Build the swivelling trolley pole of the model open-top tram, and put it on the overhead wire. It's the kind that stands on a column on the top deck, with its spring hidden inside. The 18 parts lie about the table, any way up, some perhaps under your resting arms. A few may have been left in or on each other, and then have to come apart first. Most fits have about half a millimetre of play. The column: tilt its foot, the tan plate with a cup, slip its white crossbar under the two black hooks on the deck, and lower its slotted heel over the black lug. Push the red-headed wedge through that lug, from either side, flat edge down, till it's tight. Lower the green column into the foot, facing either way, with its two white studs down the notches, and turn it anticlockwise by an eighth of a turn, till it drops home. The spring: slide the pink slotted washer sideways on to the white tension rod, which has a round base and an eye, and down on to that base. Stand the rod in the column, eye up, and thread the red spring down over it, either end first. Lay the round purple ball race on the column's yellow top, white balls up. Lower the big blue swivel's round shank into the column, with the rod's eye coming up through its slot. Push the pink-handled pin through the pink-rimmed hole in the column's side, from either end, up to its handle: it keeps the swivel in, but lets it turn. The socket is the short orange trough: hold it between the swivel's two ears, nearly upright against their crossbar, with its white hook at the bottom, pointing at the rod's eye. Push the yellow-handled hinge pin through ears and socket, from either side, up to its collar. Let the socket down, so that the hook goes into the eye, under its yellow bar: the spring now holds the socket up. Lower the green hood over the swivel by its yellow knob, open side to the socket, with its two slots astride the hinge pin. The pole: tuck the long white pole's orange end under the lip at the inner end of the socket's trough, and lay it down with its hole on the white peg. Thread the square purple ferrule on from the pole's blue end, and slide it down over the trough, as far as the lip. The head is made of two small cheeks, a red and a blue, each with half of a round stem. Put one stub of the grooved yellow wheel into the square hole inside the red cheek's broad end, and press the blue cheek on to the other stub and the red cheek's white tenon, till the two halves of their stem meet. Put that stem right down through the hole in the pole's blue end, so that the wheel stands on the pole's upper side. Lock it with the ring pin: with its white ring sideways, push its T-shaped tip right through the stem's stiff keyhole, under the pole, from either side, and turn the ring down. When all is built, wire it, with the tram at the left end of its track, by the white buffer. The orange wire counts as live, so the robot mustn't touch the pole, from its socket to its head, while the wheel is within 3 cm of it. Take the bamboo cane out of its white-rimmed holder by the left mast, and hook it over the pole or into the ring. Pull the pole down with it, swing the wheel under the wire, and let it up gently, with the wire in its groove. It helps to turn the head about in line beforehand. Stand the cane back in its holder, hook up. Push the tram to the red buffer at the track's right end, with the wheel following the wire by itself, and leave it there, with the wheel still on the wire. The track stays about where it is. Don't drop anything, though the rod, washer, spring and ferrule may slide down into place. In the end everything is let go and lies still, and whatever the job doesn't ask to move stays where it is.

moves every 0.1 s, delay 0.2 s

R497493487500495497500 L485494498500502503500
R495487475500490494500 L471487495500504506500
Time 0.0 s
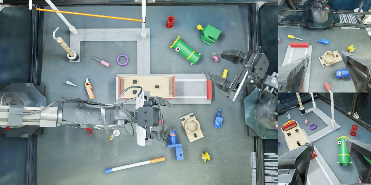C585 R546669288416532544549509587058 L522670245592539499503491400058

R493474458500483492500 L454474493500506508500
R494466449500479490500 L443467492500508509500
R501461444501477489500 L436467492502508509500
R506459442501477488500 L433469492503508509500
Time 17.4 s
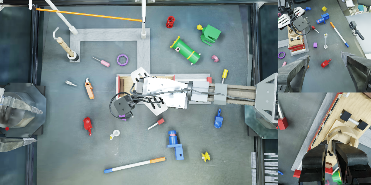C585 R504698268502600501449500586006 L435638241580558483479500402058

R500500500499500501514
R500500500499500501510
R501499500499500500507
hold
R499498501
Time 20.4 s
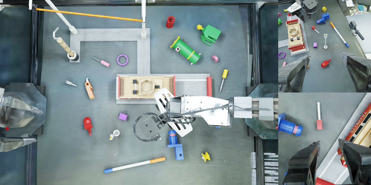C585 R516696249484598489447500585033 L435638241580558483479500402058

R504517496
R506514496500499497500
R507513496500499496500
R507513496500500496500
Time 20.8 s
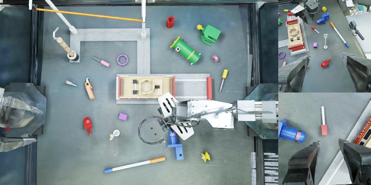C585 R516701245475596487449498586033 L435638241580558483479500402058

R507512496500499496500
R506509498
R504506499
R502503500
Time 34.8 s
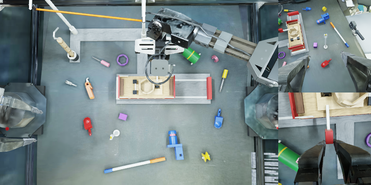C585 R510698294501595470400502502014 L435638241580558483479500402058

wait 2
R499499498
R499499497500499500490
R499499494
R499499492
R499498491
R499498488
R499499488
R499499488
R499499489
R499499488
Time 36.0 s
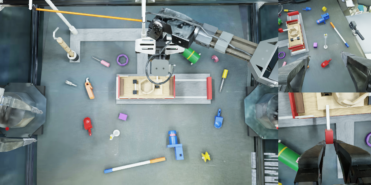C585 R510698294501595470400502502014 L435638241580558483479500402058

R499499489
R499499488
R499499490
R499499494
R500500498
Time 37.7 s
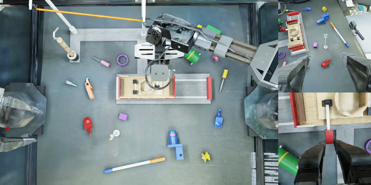C585 R510698290502595469400502501014 L435638241580558483479500402058

R499499495
R499499494
R499499493
R499499491
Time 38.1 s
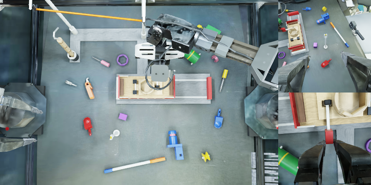C585 R510698290501595469400502502014 L435638241580558483479500402058

R499499492
R499499492
R499499494
R500499499
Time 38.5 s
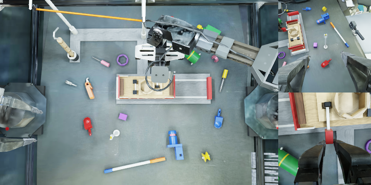C585 R510698288501595469400502502014 L435638241580558483479500402058

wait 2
R500500499
R500499497
R500500496
R500500495
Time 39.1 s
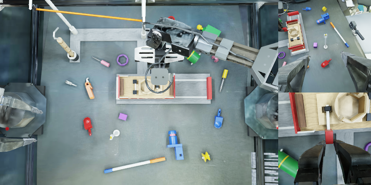C585 R510698287502595469400502502014 L435638241580558483479500402058

R500500494
R499500492
R499500491
R499500490
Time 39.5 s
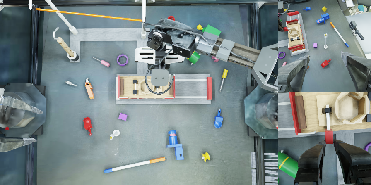C585 R510698287501595469400502502014 L435638241580558483479500402058

R499500488
R499500486
R499500485
R499500483
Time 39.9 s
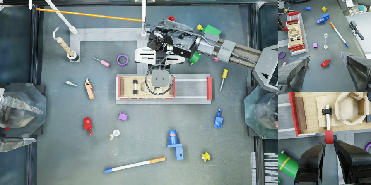C585 R510697286501595470400502504014 L435638241580558483479500402058

R498500482499497499490
R498500480499497499490
R497500479499497499490
R497500478498497499490
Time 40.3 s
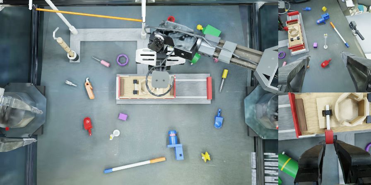C585 R510697286501595470400502504014 L435638241580558483479500402058

R497500477498496500490
R497500476498496500490
R497500476498497500490
R497500479498497499490
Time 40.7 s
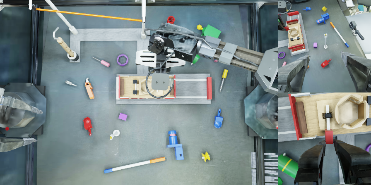C585 R510697284501596471400502504013 L435638241580558483479500402058

R498501480498497499490
R497501477498497499490
R497500476498497499490
R497500474498496500490
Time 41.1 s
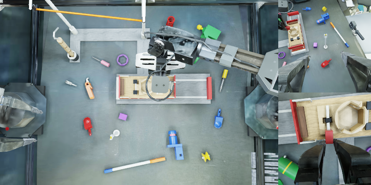C585 R510697282501596471400502505013 L435638241580558483479500402058

R496500472498496500490
R496500470498496499490
R500500500500500500490
hold
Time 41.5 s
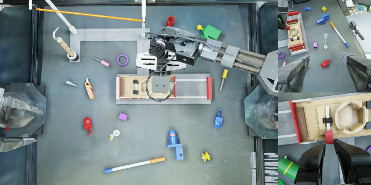C585 R510697282500596471400502506013 L435638241580558483479500402058

R500500498
R500500498
R500500497500500500514
R500500497500500500509
R500500498500499500506
hold
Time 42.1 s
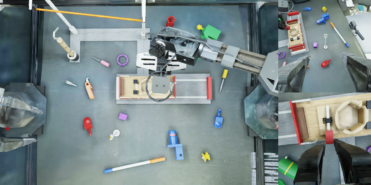C585 R511697282500596471400502506018 L435638241580558483479500402058

R500499502
R500499502
R500499502
R500500502
R500500502
R500501502
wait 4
R500493503 L510509501494495505500
R500487504 L520517502487490509500
R499480507500504500500 L531525508479483514500
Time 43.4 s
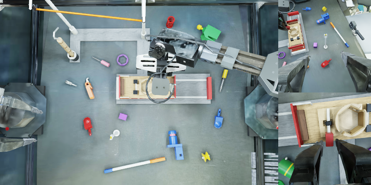C585 R511697281501596471400502506022 L435638241579558483480499402058

R499476508501507500500 L536531509472480515500
R502483511502520497500 L536532510468479514500
R506492511503532495500 L535530510466479513500
R511500514505539493509 L532527510464479511500
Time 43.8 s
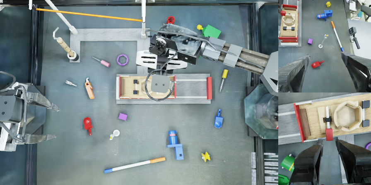C585 R511693282501596471400503509022 L444644242574565483498476403058

R517504516505540492509 L530526511463479510500
R521506518505540492513 L528523513463479508500
R524507521505540493509 L527522513463479507500
R524508522505540493512 L525520514463478506500
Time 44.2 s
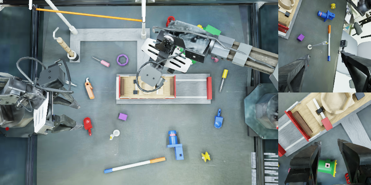C585 R515691288497598478418510557031 L457655247570566472530438428058

R524508522505540494508 L523519515463478505500
R525509521505540494512 L522518516463478504500
R526509521505540495509 L521517517463478504500
R526509521506540495511 L520516519464478503500
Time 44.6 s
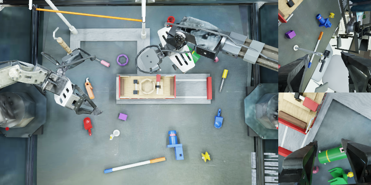C585 R523694295496599486458511590045 L466663253573557463550418471058

R526509520506540496507 L520516520463477503500
R525511519505540497500 L519515521463477502500
R523511517505540499500 L518514522463477501500
R519511514505540500500 L517514524464476500500
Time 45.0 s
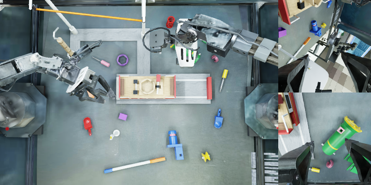C585 R532696302497600495509505600057 L474670260581545462555420522058

R514511511504540501500 L517514526464476499500
R508517507503527501500 L514513525468478498500
R504523504502514501500 L511511524472480498500
R502519501501505500500 L506503514483488497500
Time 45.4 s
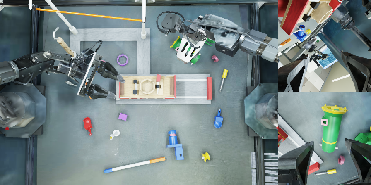C585 R538699307496600502555500584057 L481677269590533470544440567058

R501513500 L501498506492494497500
R502509500 L498494501497498498500
R502508500 L498494500
R502508500 L498493499
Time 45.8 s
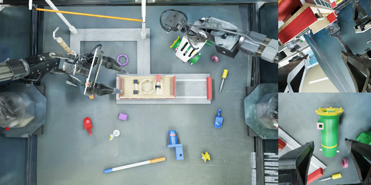C585 R538702308495600505562499579057 L484681275594527478533454582058

R502508499 L498493498
R502506499 L498494499
R501504500 L499494499
R501503500 L499496500
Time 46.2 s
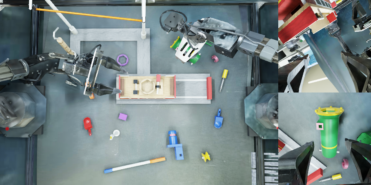C585 R538704307496600504562499579057 L483681274594527478533454583058

hold
hold
hold
hold
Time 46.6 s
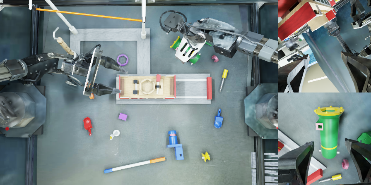C585 R539704307496600504562499579057 L483679274594526478532454583058

hold
R499504501
R499509501501501501500
R499513502501502501500
R500513502501502501500
R500509502
